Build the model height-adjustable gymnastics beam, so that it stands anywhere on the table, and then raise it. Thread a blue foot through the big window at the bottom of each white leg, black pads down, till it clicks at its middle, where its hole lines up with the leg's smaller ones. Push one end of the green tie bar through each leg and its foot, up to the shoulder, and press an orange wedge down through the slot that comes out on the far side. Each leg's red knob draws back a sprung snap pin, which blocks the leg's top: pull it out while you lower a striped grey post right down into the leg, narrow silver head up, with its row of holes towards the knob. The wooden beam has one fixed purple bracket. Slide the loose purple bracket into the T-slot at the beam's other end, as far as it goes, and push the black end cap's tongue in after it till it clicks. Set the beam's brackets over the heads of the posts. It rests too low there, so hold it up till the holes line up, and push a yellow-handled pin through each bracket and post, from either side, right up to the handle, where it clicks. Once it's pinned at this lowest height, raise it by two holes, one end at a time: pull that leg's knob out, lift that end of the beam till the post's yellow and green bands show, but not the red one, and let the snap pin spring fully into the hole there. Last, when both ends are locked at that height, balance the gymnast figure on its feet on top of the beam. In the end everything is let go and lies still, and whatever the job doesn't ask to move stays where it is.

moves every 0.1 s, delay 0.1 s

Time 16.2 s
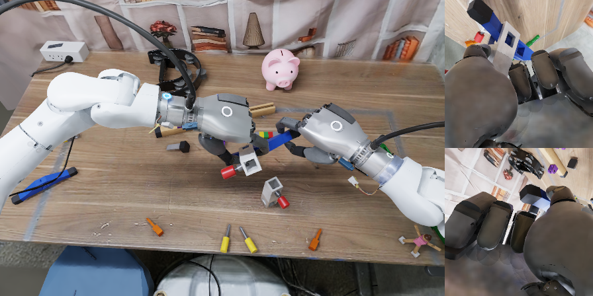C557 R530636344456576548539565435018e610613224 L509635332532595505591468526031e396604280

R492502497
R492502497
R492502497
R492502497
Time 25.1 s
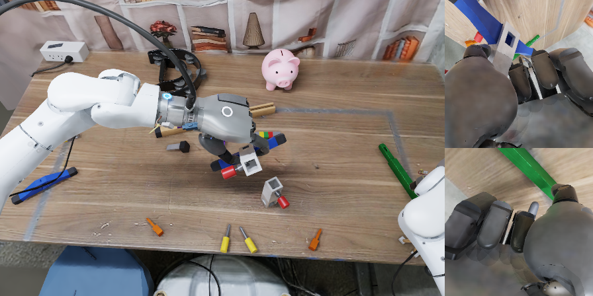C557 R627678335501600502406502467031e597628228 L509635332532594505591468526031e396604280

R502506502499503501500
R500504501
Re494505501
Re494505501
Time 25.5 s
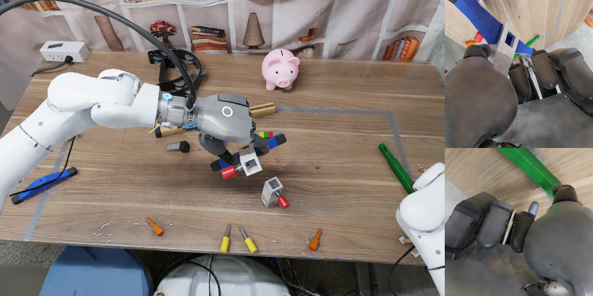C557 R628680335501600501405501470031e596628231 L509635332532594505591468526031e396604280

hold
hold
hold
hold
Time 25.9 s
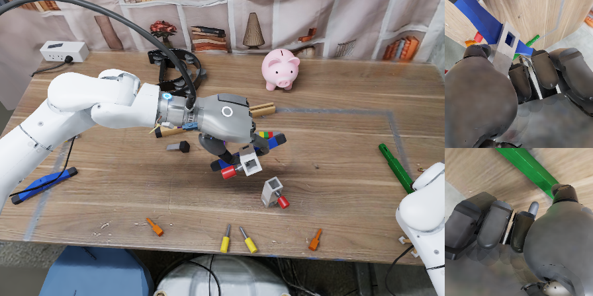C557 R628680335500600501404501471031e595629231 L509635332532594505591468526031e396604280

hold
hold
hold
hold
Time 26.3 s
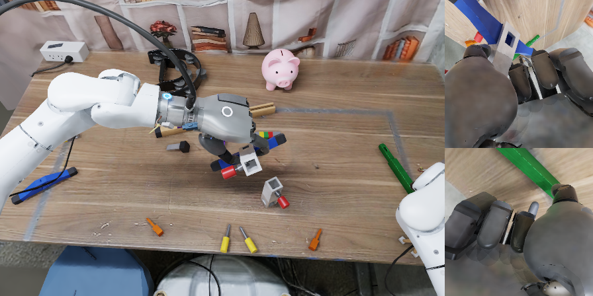C557 R628680335500600501404501471031e594630231 L509635332532594505591468526031e396604280

R501514501499501499500
R502528501
R499528500
R500518499e485511498
R501511499e486510498
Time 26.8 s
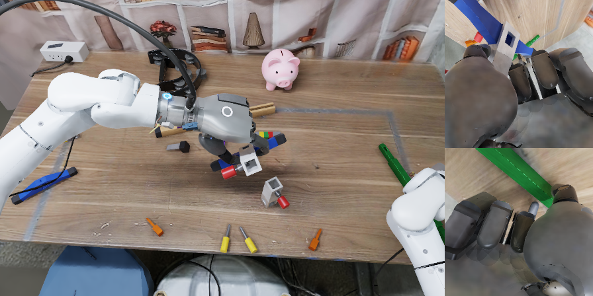C557 R628688336501600500404501471031e590633231 L509635332532594505591468526031e396604280

R501511498
R503506498500500500488
R501503498500500500487
R501501498500500500495
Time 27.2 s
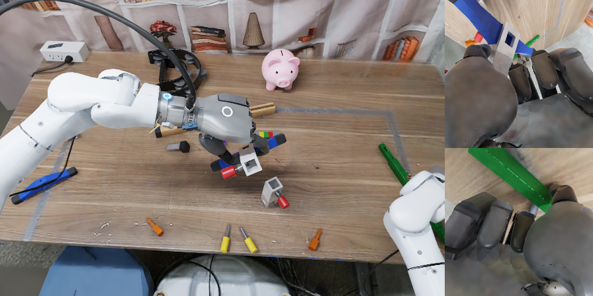C557 R628691336501600501404501471023e587635231 L509635332532594505591468526031e396604280

R500501498
hold
hold
R500500500500500500481
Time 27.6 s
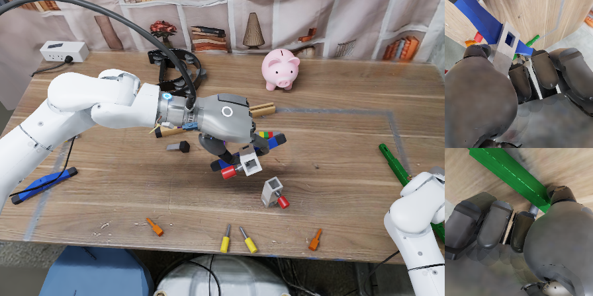C557 R628691336501600500404501471020e587635231 L509635332532594505591468526031e396604280

R500500500500500500481
R500500500500500499487
R500500500500500499487
R500500500500500500487
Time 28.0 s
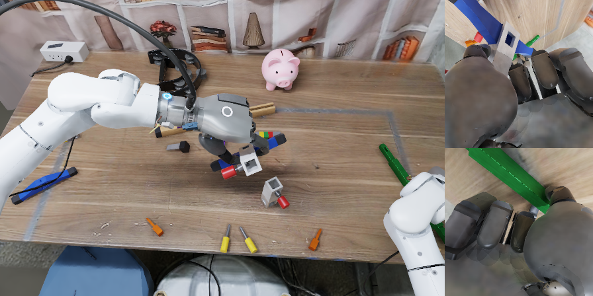C557 R628691335501600500404501471016e587635231 L509635332532594505591468526031e396604280

R500498500
R500496500
R500481501
R501467501e508494503
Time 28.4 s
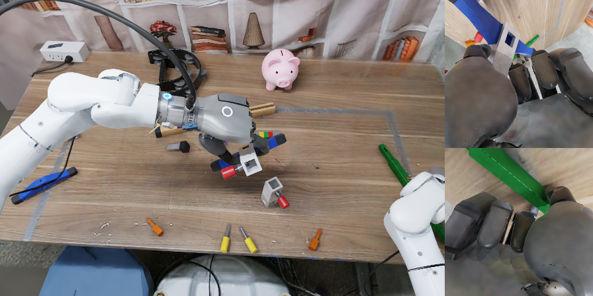C557 R628691335500600499404500471016e587635231 L509635332532594505591468526031e396604280

R502467504e505496503
R500477505
R501488503
R502492503
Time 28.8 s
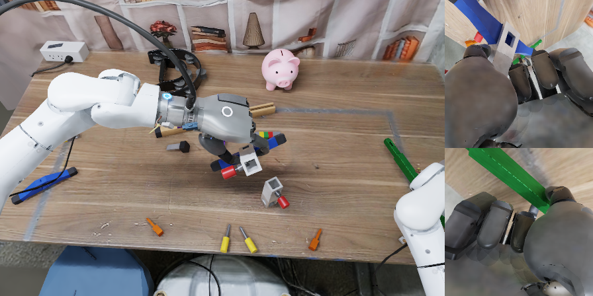C557 R628682335500600499404500471016e590633231 L509635332532594505591468526031e396604280

R501495502
R501496502
R502496502
R502496502
R501497502
R501498502
R500499501
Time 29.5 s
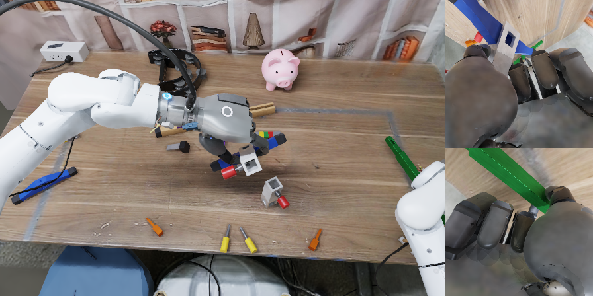C557 R628681335501600500404501471016e590633231 L509635332532594505591468526031e396604280

R500499501
hold
hold
hold
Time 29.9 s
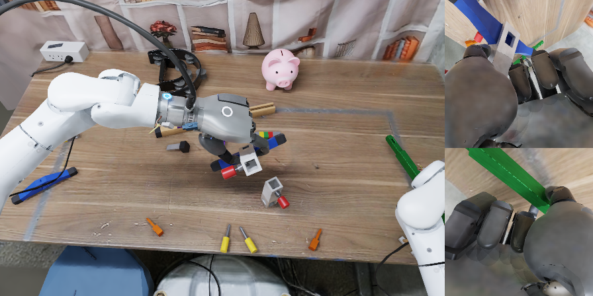C557 R628680336501600500404501471016e590633231 L509635332532594505591468526031e396604280

hold
R489490501501494498490 L496498503498496496490
R478480502502488497490 L492496505495491492490
R477481502502488497490 L491497505495491493490
R475484501501488497490 L491500504496492494490
R471484502502487497490 L490500505495491492490
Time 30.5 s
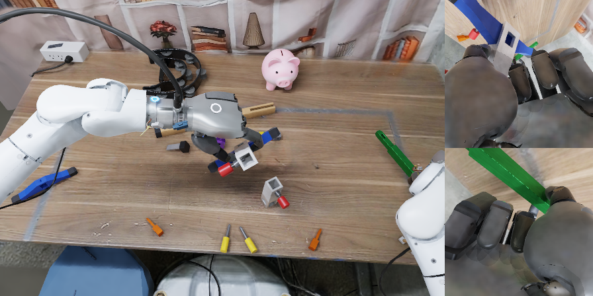C557 R621673337505600503409506458016e592632227 L506634334540592503585462538031e392606275

R468485502502487497490 L489503506495490492490
R466488502502488497490 L488506506495491493490
R465489503502488497490 L487507506495491493490
R463490503502487497490e508494495 L486508508495491493490
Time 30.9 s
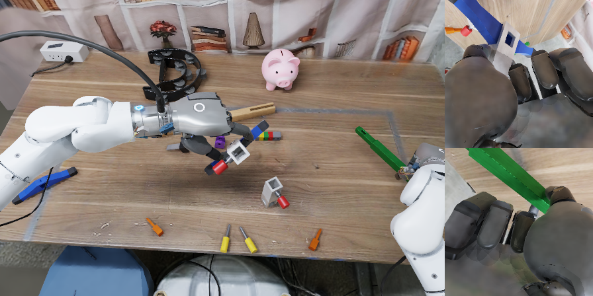C557 R609667339509599507418511444016e594631223 L502635337549587502574457551031e388608268

R476494502501491498490e508494498 L491505505497494495490
R475496501501492499490 L491507505497494495490
R468495502501491498490 L488508508496492494490
R462493503501489497490 L485512509494491493490
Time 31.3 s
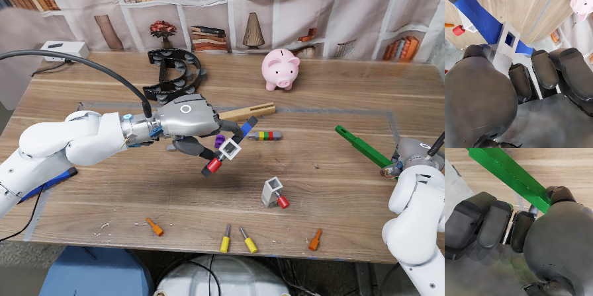C557 R598664340511599511427515434016e596629222 L498638340556583503565454561031e385610262

R473496503501492499490 L489509506496494495490
R473496503501492499490 L489510506497493496490
R468495503502490498490 L487510508496491494490
R461494504502489498490 L485513508495491493490
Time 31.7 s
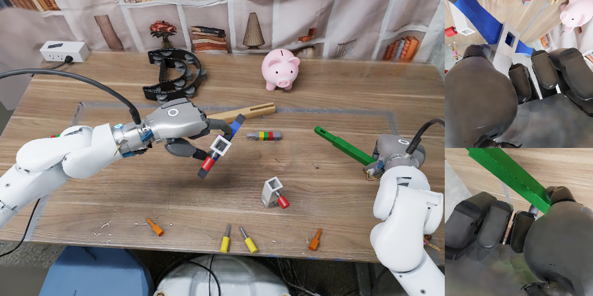C557 R586662342512598513436518425016e596629222 L493642343561579504554454570031e384612257

R474496503501493498490 L489510505496494495490
R473497503501492498490e501498506 L488510506496494495490
R467497504502491498490e501499507 L487510508496492494490
R460496504502489498490 L485514510495490494490
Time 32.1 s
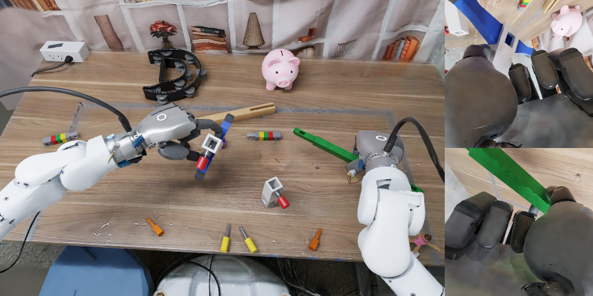C557 R575660344514598517446522419016e596629224 L489646346567574506543455578031e384614253

R472498502501492499490 L490510505497494495490
R473498503501493499490 L491508505497494495490
R468497504502491498490 L490508506496492494490
R461497504502489498490 L488512507495491493490
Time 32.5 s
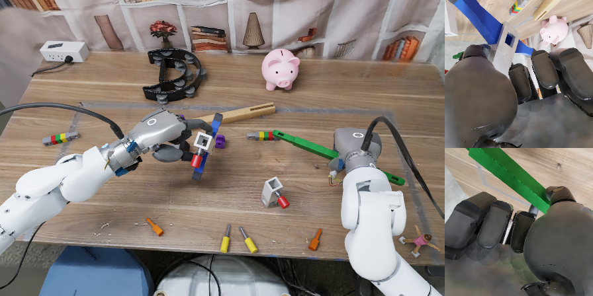C557 R563659346515597521457525413016e595630227 L484650349572569509531456585031e384616250

R472498502501493499490 L492509504497494495490
R472498503501493499490 L493507504497494495490
R466498504502490498490 L492505505496492493490
R461499504502489498490 L491508505495491493490
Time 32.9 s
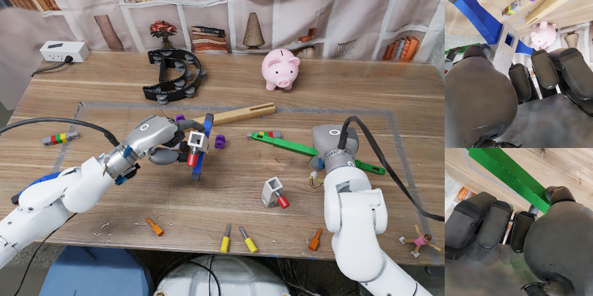C557 R551658347515596524468528409016e593631229 L481653351576564513518459590031e384618246

R474500502501493499490 L495506503497494495490
R477499502501493499490 L498502501498497497490
R476499503501492498490 L498500502499497497490
R475499502501493498490 L498500501499497498490
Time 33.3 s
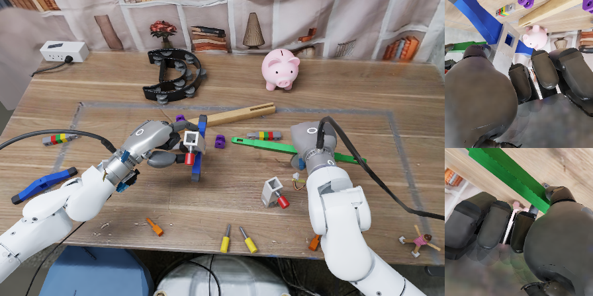C557 R540657349515595528480530407016e591632232 L478656352578560516509463593031e385620244

R480500502501494499490 L500499500499498498490
R484500502501495499490 L500499500
R488500501501496499490 L500499501500499498490
R489500501
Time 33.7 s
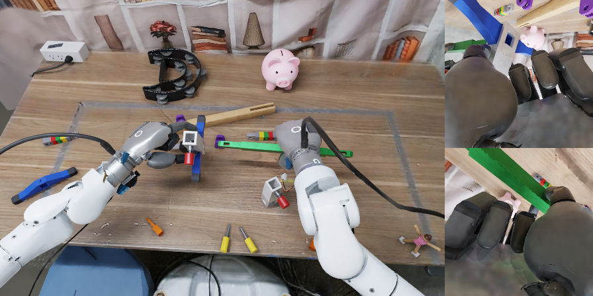C557 R533657350515594530489532406016e590632234 L478656353579559518506464593031e385620242

R493500501 L500499500
R493500501500498500490
R492500501
R491500501500497500490
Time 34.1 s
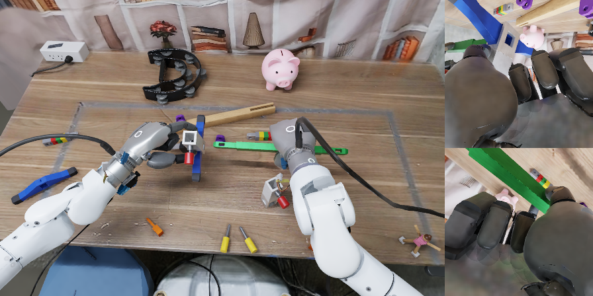C557 R530657350514594531491532406016e589633235 L478656353579558518505465593031e385621242

R491500501500497500490
R495500501
R498500500
hold
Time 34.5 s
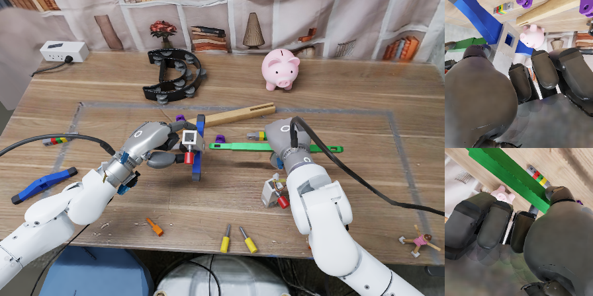C557 R528657350514594531494532406016e589633236 L478656353580558518505464593030e385621242

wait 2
R497500500
R495501499501500501490
R493502499
R494503498501501501490
R493503498
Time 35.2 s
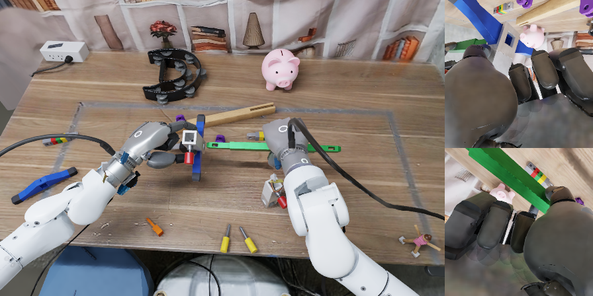C557 R526656351513593533494534406016e588633236 L478656353580558518505464593030e385621242

R492504498
R493503499
R493501501
R493501501
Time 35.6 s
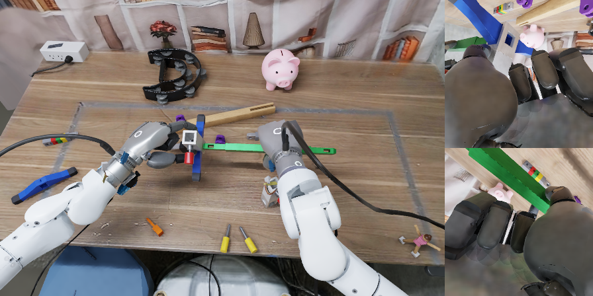C557 R523657350513593533493534406016e585635236 L478656353580558518505464593030e385621242

R493501501
R493501500
R492501500
R492501500
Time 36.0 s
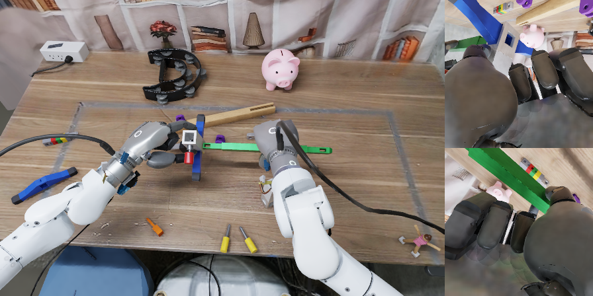C557 R521658350513593533493535406016e583636237 L478656353580558518505464593030e385621242

R492501501
R492502501
R493502501
R493501500
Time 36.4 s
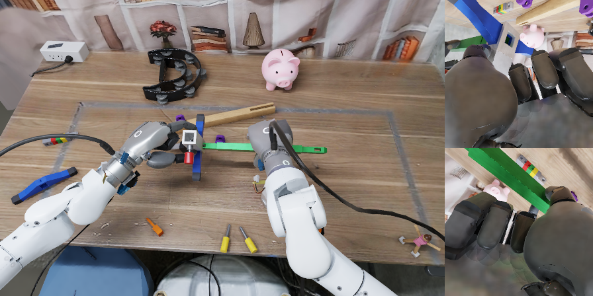C557 R518658351513593533493534406016e581637238 L478656353580558518505464593030e385621242

R492501500
R493501500
R493501501
R492501501
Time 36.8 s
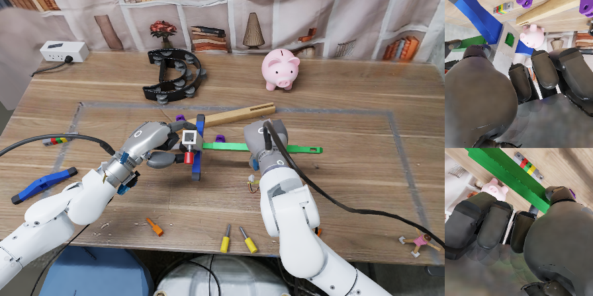C557 R516658351513593533493534406016e579638239 L478656353580558518505464593030e385621242

R492501500
R493501500
R492502501
R493501501
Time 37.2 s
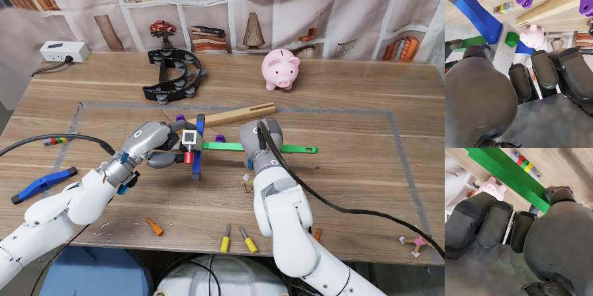C557 R513658351513593533493534406016e577638240 L478656353580558518505464593030e385621242

R493501500
R493501500
R492501500
R492501501
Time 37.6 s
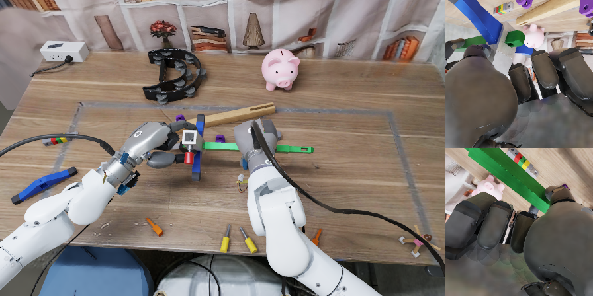C557 R510659352513593533493534406016e574639241 L478656353580558518505464593030e385621242

R492501501
R492501500
R494500500
R495500499 L501499499
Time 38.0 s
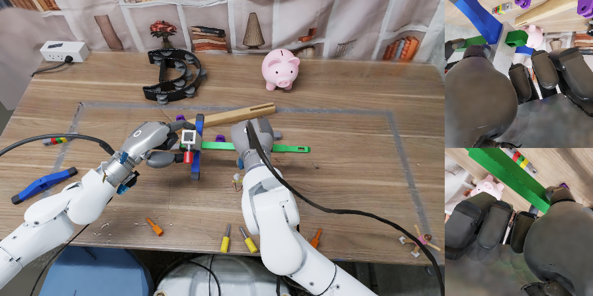C557 R509659352514593533492535406016e573639242 L477656353579558518504464593030e385621242

R495500499 L502499498
R495500499 L502499498
R495500499 L502499498
R500500500500500500490 L502499498
L502499498
L502499498
L502499498
R502500500 L502499499
R505500499 L502499499
R504499499500500500517
R502499500500500500517
